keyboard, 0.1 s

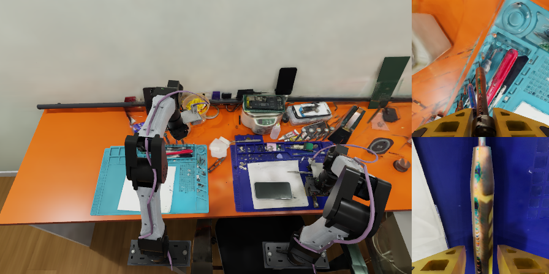R 392 922 323, -2 100 -3, 100 2 -1, 23. L -123 818 534, 7 100 6, 48 2 -87, 15. Camera 937, -2 84 54, 100 2 0

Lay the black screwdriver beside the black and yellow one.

R> a3 r13 w2 e1 L> a1 r6 x15
